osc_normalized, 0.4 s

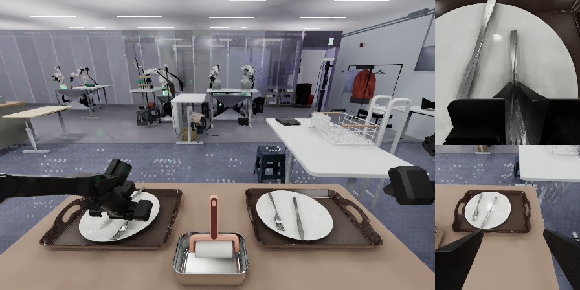R 350 -396 276, 76 2 -64, 3 -100 0, 86. L 546 298 28, 53 -4 -85, -9 -100 0, 4. Camera 9 -8 501, 93 1 -36, 2 -100 1

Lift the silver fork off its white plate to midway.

[0.000, 0.000, 0.000, 0.000, 0.000, 0.000, -1.00, 0.001, 0.002, 0.076, -0.001, 0.006, -0.011, 1.00]
